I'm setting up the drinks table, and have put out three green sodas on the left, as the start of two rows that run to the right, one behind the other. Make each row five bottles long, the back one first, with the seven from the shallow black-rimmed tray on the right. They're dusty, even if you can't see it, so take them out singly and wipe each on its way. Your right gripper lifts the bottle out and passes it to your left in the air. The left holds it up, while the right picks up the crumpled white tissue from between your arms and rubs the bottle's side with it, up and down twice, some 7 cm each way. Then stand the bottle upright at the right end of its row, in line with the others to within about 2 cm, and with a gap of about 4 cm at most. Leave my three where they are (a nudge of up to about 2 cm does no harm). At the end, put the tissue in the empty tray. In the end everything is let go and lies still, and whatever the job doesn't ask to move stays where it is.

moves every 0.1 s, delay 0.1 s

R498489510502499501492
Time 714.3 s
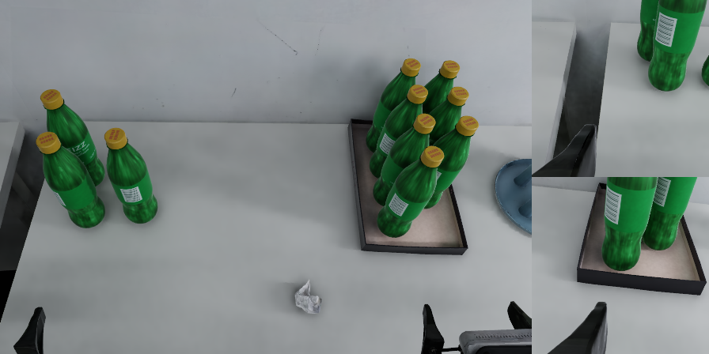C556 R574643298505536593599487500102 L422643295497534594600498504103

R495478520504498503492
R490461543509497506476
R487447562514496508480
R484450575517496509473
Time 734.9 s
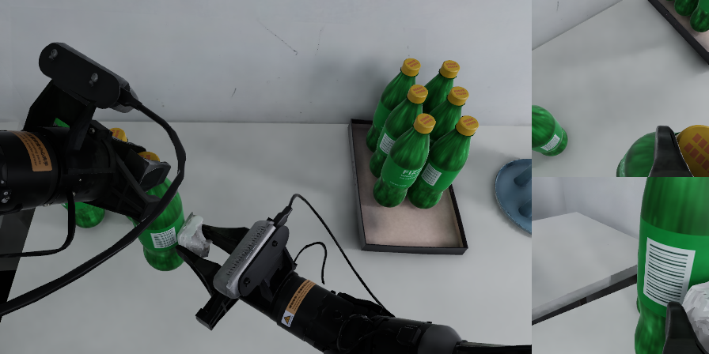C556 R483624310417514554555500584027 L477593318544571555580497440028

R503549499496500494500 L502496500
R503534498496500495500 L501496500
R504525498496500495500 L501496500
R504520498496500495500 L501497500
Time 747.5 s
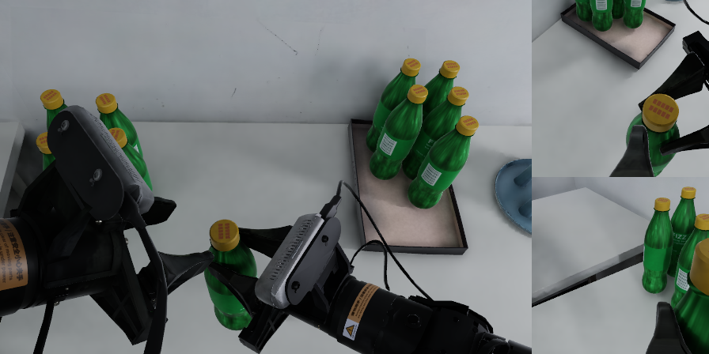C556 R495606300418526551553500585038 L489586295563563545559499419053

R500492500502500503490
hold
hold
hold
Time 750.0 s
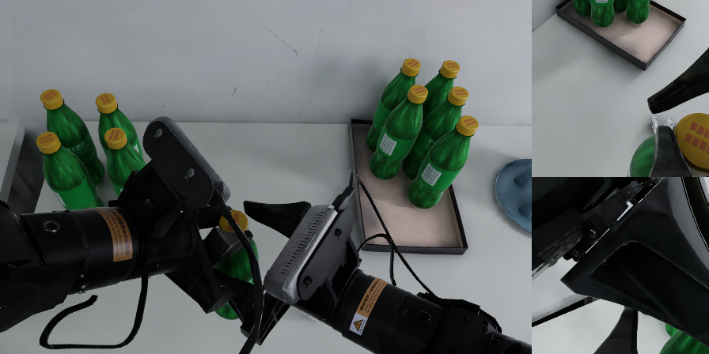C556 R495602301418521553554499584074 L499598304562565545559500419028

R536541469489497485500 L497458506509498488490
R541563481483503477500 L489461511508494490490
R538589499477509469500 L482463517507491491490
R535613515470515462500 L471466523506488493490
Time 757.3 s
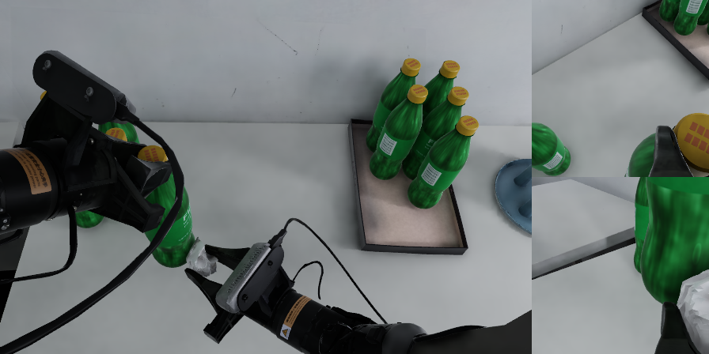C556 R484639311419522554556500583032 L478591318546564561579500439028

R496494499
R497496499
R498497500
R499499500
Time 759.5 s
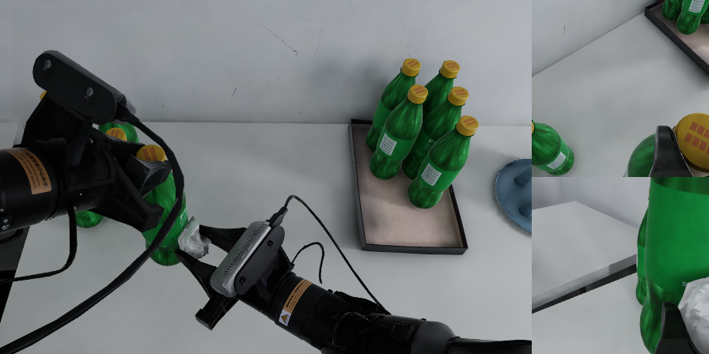C556 R483628311418518554555500584032 L477592318546564562580502439028

R502533499
R502512499
R503497499
R503478498
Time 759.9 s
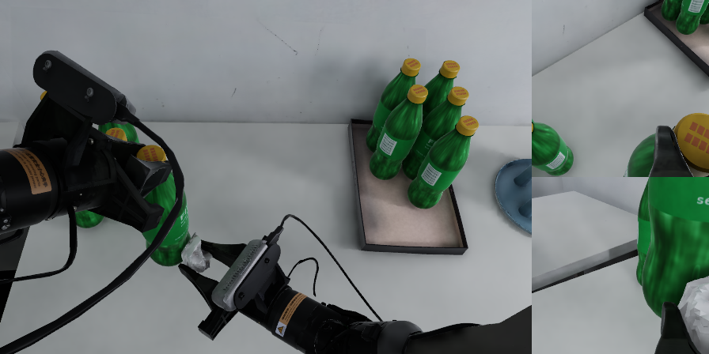C556 R483637311418518554555500584032 L477592318546564561579501439028

R503463498
R503453499
R503451499
R502460499
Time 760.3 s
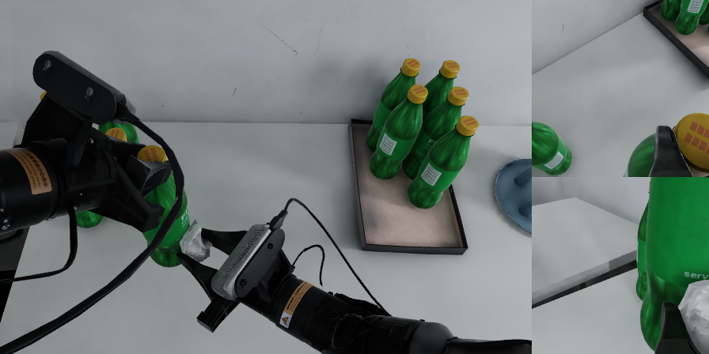C556 R483623311418519554555500584032 L477592318546564561580501440028

R502470499
R502490500
R501503500
R501521500
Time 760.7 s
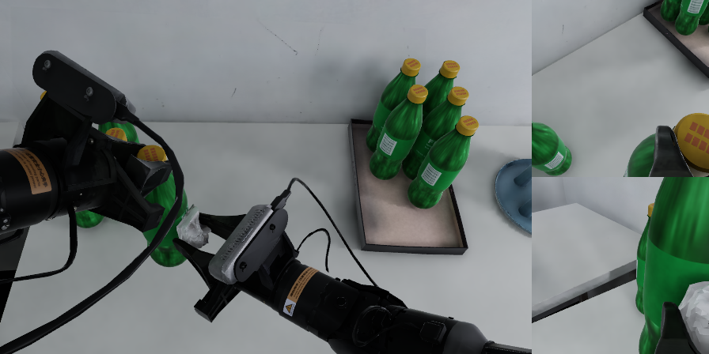C556 R483618311418520554555500584032 L477592318546564561580501440028

R500536500
R501549500
R501554500
R501544499
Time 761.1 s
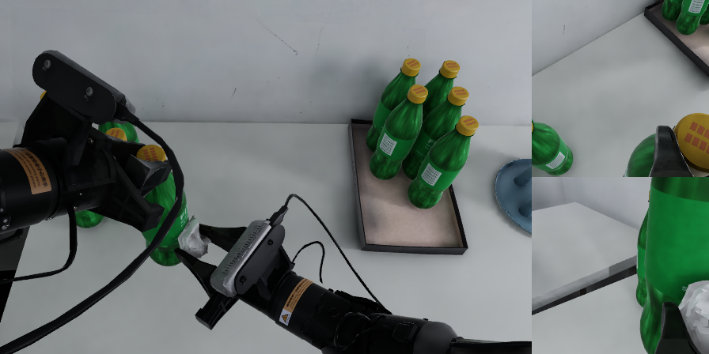C556 R483627311418518554555500584032 L477592318546564561580501440028

R502532499
R502518499
R503510499
R503507499
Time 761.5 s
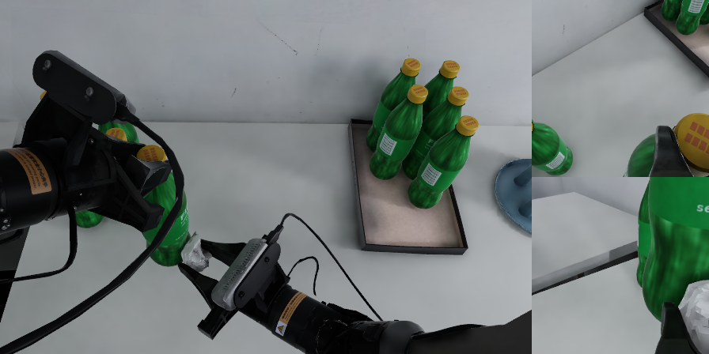C556 R482636311418518554555500584032 L477592318546564561580501439028

R503507499
R503506498
R503506498
R503506499
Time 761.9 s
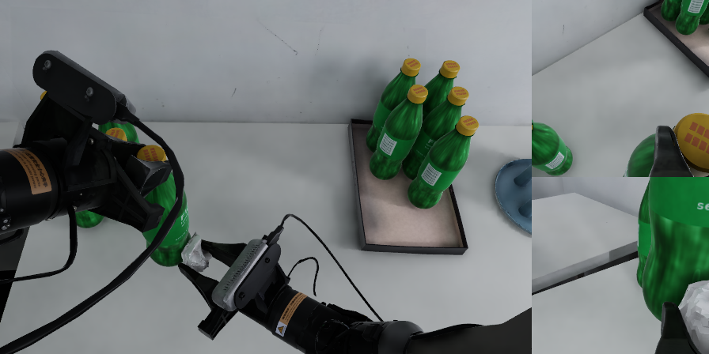C556 R483636311418518554555500584032 L477592318546564561580501439028

R502504500
R501503500
hold
hold
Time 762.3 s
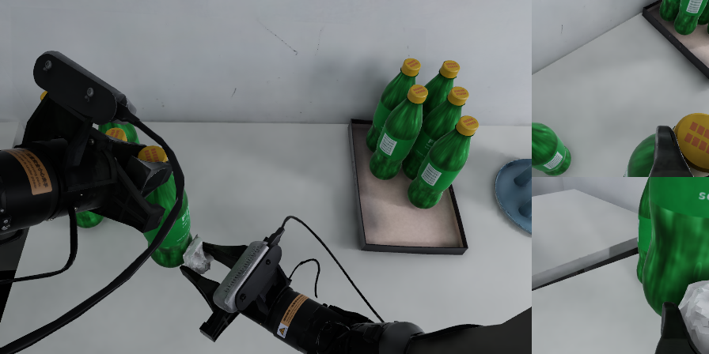C556 R483637311418519554555500584032 L478592318546564561579500439028

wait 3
R511503493496500494500
R523505486493501489500
R535524494485504479500 L501503509501499500490
R541542504480508472500 L503507518501498500490
R549555511475512468500 L505518539501495500490
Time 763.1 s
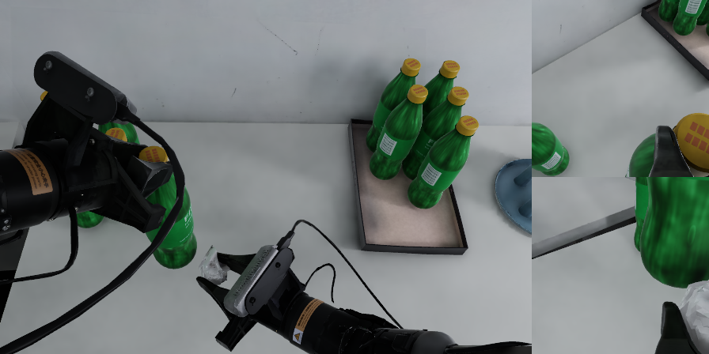C556 R490642308423536553556500583032 L478592318547564561580500439028

R554556513473514467500 L507528557501492500490
R559548508472515469500 L504537570502491501490
R563541502471515470500 L500542574502490501490
R561536494472513472500 L491540572503490500490
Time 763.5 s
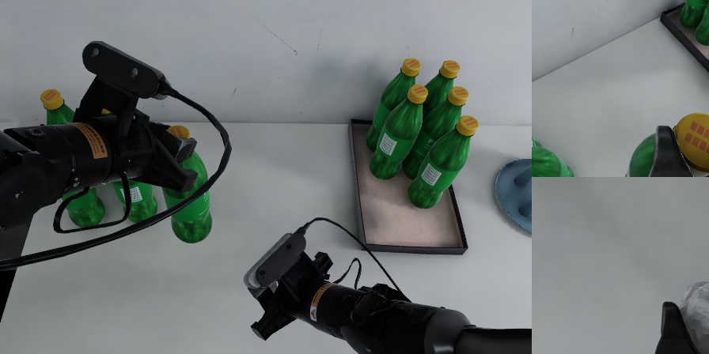C556 R509661311452576544569501573032 L481602335542565563584499446028

R558532488473513475500 L484537569503490500490
R538530491482508484500 L478526563503489500490
R520529495491504492500 L476517558503489501490
R506521500498501498500 L474509550503490501490
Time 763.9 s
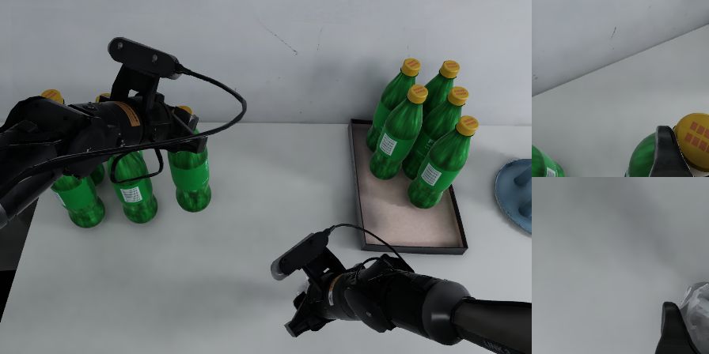C556 R526672308478594526578500563032 L478617356534566567590498456028

R502515501 L473506544504491501490
R500507502501500500514 L476503532504494501490
R500503502501500500513 L481501522503496501490
R500500501500501500529 L488498512503498501490
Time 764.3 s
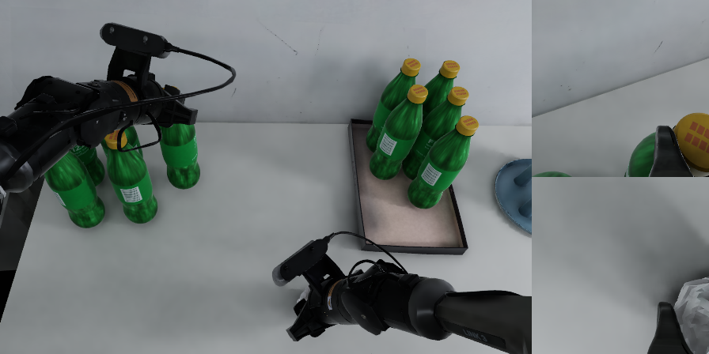C556 R527677307480595525578500563041 L471621369528565571594498465028

R499498501500501501522 L493495506
R501482499500500501515 L495493503
R502466497500500501505 L496492503
R502470497 L495493502
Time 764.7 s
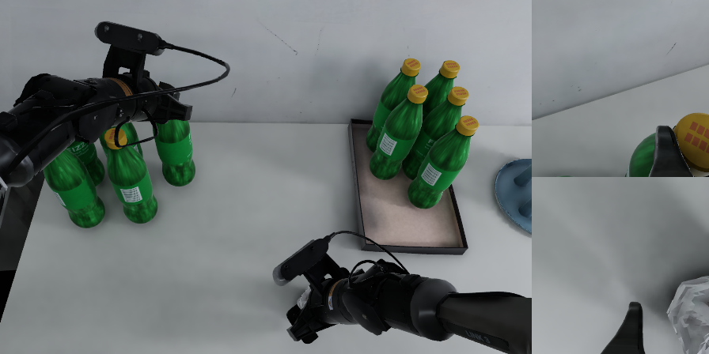C556 R527675307480595525578500563068 L469622371526565571594498467028

R501481499 L496493502
R500492501 L497494502
R499495502 L498495501
R499495502 L498496500
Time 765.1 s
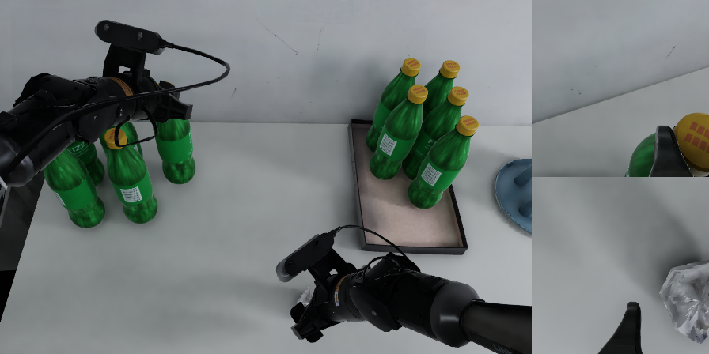C556 R528670306480595524578500563069 L469622371527564572594499466028

R499494502 L498496500
R499495502 L498497500
R499497501 L498497500
L499498500
